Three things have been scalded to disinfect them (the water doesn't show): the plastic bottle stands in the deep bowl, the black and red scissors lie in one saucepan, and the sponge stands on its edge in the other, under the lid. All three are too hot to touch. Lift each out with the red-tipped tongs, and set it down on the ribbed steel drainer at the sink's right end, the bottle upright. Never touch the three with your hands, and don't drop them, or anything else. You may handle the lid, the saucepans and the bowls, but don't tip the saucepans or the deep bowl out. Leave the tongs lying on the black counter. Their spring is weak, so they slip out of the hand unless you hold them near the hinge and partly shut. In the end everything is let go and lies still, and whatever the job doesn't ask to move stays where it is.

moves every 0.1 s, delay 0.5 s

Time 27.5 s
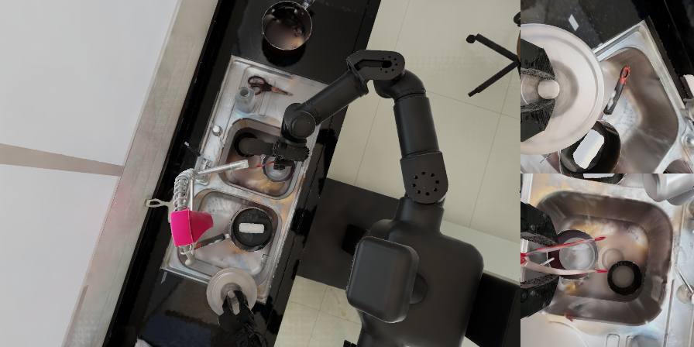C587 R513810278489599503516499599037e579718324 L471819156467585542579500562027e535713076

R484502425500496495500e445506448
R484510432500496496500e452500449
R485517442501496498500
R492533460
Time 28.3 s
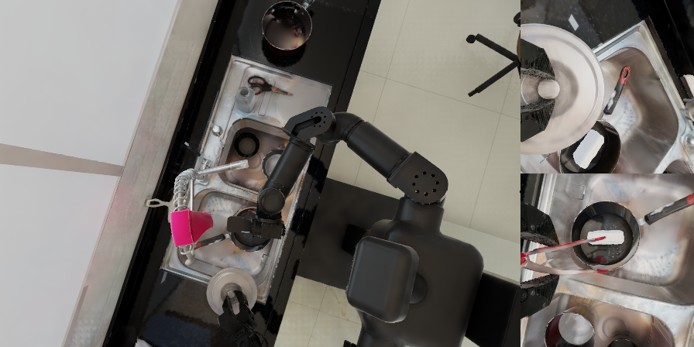C587 R501816220499600503507497600037e542735291 L471819156467585542579500562027e535713076

R501518498
R502509498
R502503499
hold
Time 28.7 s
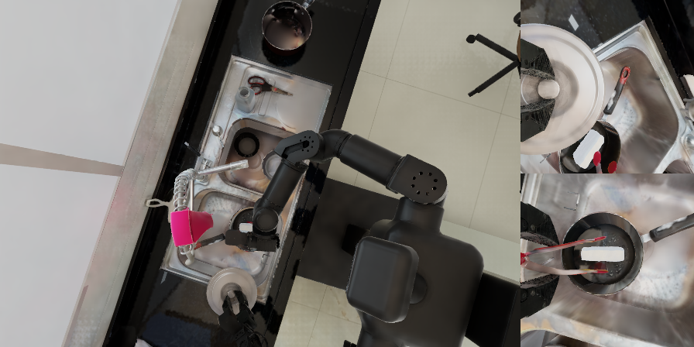C587 R501832212500600502505498600037e538739281 L471819156467585542579500562027e535713076

hold
R502508498500500499500
R503516498500501499500
R503524499
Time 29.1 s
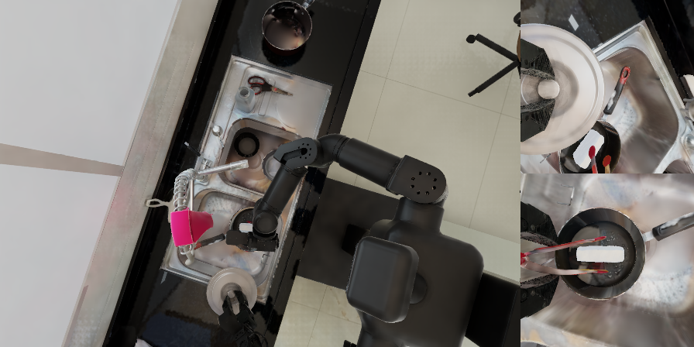C587 R501838211500600503505497600037e538741277 L470819156467585542579500562027e535713076

R502528499
R502522500
R502515500
R501507500500500500463
R501502500500500500463e504505499
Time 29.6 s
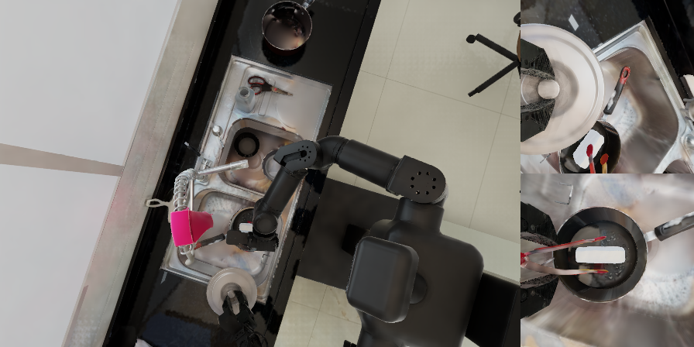C587 R501842211500600503506497600037e538742275 L470819156467585542579500562027e535713076

R501500499500500500472e504505500
R501500499499501500475
R500501501500500500475
R500500501500500500475
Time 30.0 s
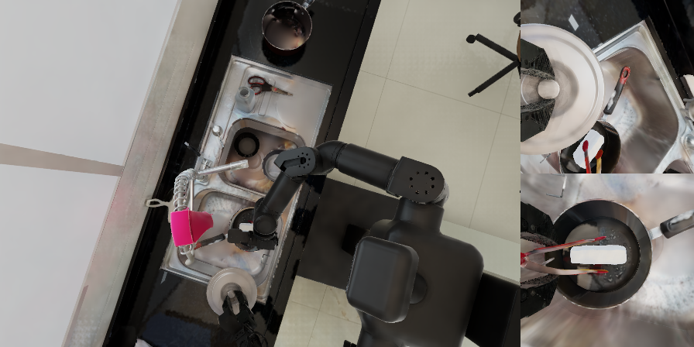C587 R501850211500600503506497600029e539745272 L470819156467585542579500562027e535713076

hold
hold
hold
hold
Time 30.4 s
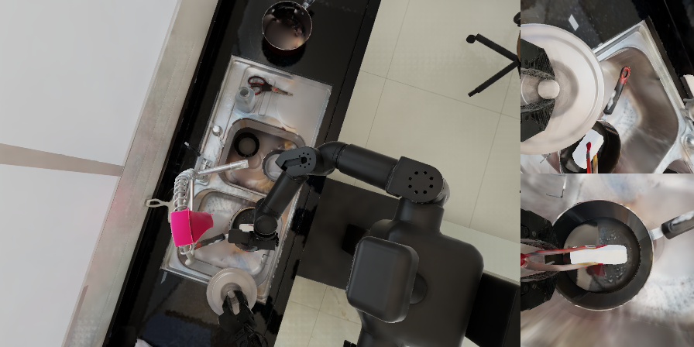C587 R502850211500600503506497600026e540746272 L470819156467585542579500562027e535713076

R500491500
R500482500
R498461499
R497443499
R496433503 L503502509
R497432508 L506503518
R498434517 L511503542
R500435523 L514505558
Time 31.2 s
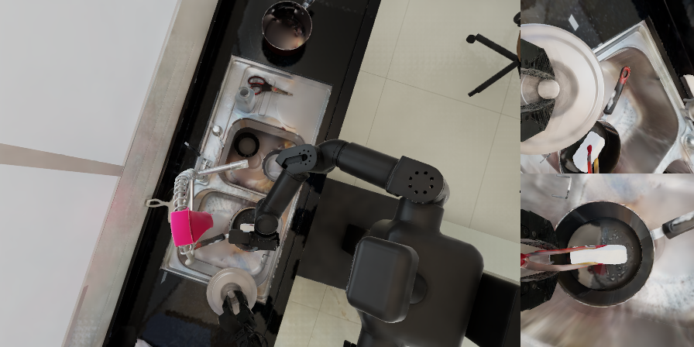C587 R503843211501600504506496600026e540743276 L470819156467585542579500562027e535714076

R502446534e505464538 L518504573
R503455542e510460541 L516503574
R505473557501502502490 L517509571
R508486564501503501490 L518515567e503554553
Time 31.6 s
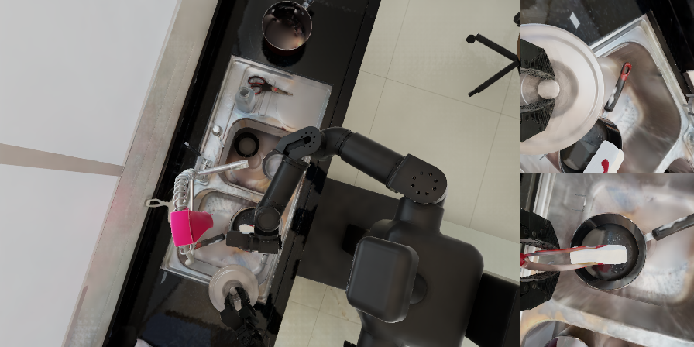C587 R503820213501600503506496600026e539737285 L473821159468586540579501562027e536721078

R512495569501504500490 L516531553e508543546
R512496570500503500490e541472539 L516544545
R513497570500503500490e542471534 L516553531
R512497573502504501490 L515552526
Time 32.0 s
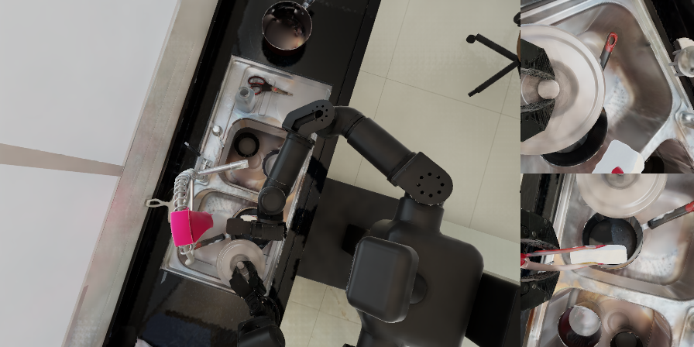C587 R506799230500600502506498600026e545724302 L480825189467585541578500562027e537749094

R512498571501503501490 L510543517
R513500571500503500490 L507534510
R511500573501504500490 L503523505
R510500572501504500490 L503516503
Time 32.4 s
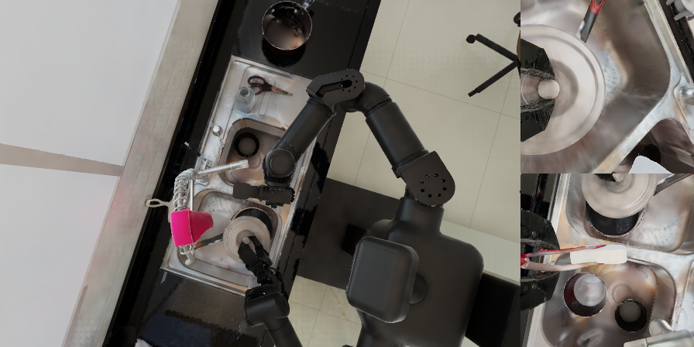C587 R511798257501600502509498600026e560715317 L485841206467585542578500562027e539763109

R510500570500503500490 L501507503
R511500571500504501490 L501501503
R510500569501504501490 L501500502
R511500568501503500490 L501500502
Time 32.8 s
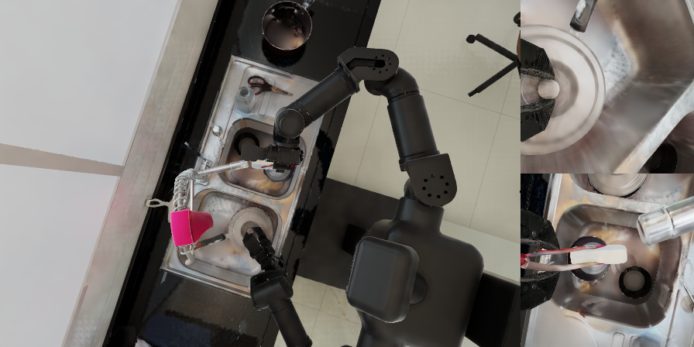C587 R516798281501600503510497599026e574709324 L487855210467585542579500562027e541767115

R508502555 L501500502
R506504545 L501500502
R502512525 L501500502
R499518514 Le504502502
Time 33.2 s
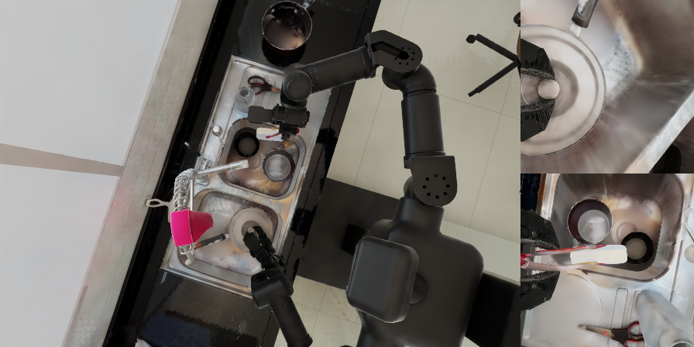C587 R521799313501600503514497599026e585706327 L487857210467585542579500562027e541767116

R498518504
R498515502
R499508500
R500503499
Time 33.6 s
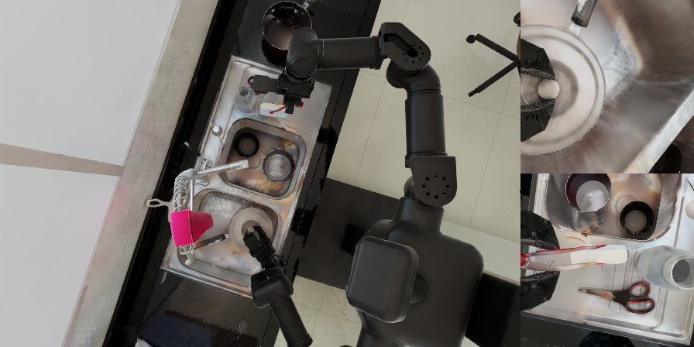C587 R524801330501600504515496599026e587705328 L487857210467585542579500562027e541767116

hold
hold
R499501499500501500514 L500500500500500500520
R499501499500501500511 L500500500500500500520
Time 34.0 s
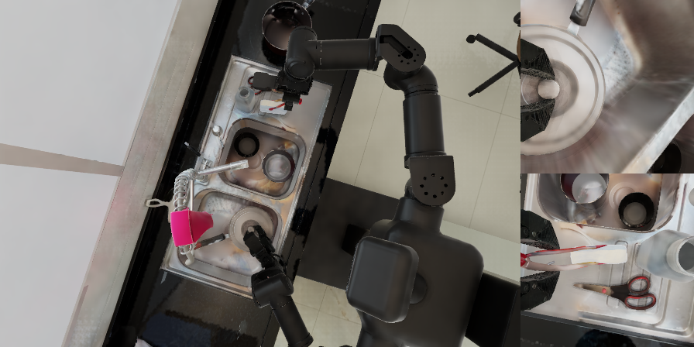C587 R524807333501600504515496599026e586707327 L487857211467585542579500561027e541768117

R500501500500500500509 L500500500500500500518
L500500500500501500508
hold
hold
hold
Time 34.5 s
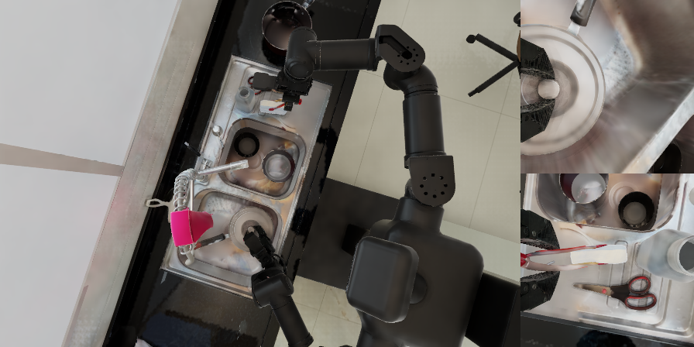C587 R523807333501600504516496599033e586707327 L487857211467585542579500562038e541768117

hold
hold
hold
R501490499 L502491498
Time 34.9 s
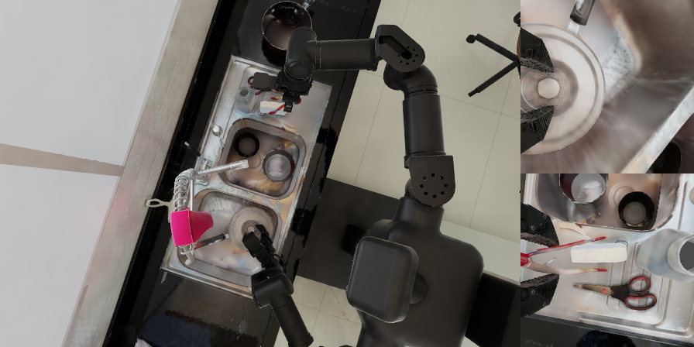C587 R523807333501600504516496599036e586707327 L488857211468585542579500561046e541767116

R501480499 L503483497
R509475508503506504500 L500466487
R516474516507513508500 L499454478
R531488528512522511500 L495445469
R538501533516527513500 L494443466
R548510531516528511500 L492446465e507483473
R546510527515527511500 L493450467e508484477
R543509526515526512500 L496459475
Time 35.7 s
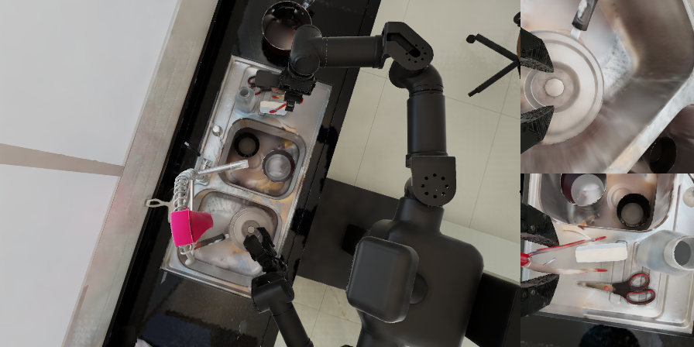C587 R526799335496600508524493597036e595704327 L489845206469585542580499561046e542764110

R541509524514525511500 L494467477
R540510522513524510500 L496478485
R537510522513524511500 L496486489
R536512522512523511500 L498495495e494489492
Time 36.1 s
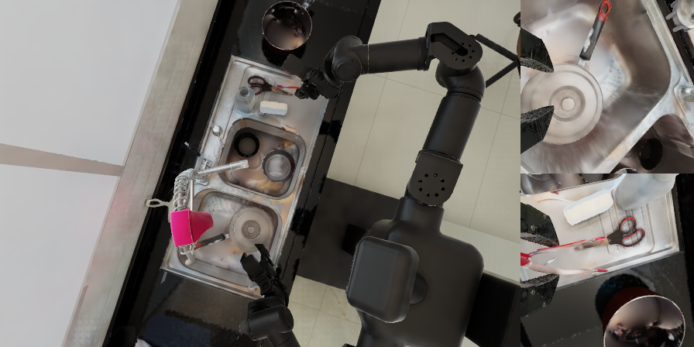C587 R538800349484592535563482576036e618698325 L488824193469585543580499560046e542757099

R535515523512522510500 L498498498e493490493
R531525528511520509500
R529533534511518508500
R524540536509515506500
